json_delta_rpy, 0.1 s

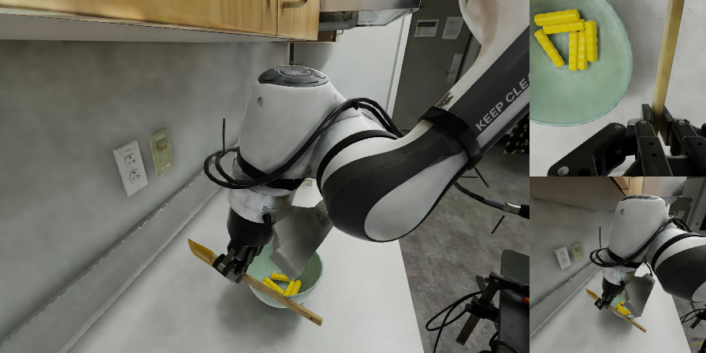R 592 322 126, 26 5 -96, -11 99 2, 7. Camera 344 542 484, 58 -68 -45, -77 -64 -1

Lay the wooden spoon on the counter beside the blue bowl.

{"arm": {"position": {"x": -1.3, "y": 9.6, "z": -6.3}, "rotation": {"roll": 0.3, "pitch": -0.1, "yaw": 0.3}, "grip": 0.01}}
